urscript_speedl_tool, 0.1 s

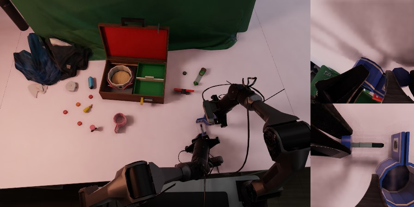R 231 871 329, -27 96 -5, -19 0 98, 54. L 193 878 246, 28 64 72, -84 53 -15, 22. Camera 903, -2 91 42, 100 2 0

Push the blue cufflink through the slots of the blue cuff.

speedl(in_tool([0.000, 0.000, 0.000, 0.00, 0.00, 0.00]), a=5) # right
rq_move(133) # right
speedl(in_tool([-0.013, 0.003, 0.012, 0.00, 0.00, 0.00]), a=5) # left
rq_move(226) # left
